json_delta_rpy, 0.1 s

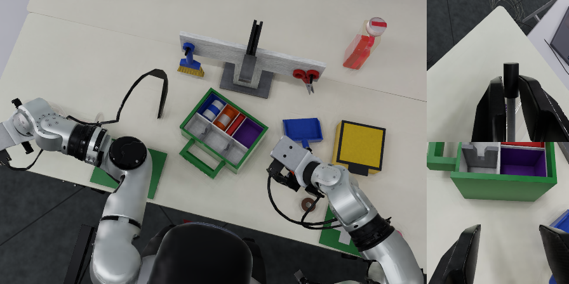R 286 -89 91, 27 58 -76, 93 -37 5, 49. L 207 464 112, -8 64 -76, 65 61 45, 12. Camera 74 -2 940, 25 6 -97, 24 -97 0

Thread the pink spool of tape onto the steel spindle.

{"right": {"grip": 0.59}, "left": {"position": {"x": -0.7, "y": 6.2, "z": 19.4}, "rotation": {"roll": 4.9, "pitch": -1.9, "yaw": 1.2}, "grip": 0.00}}
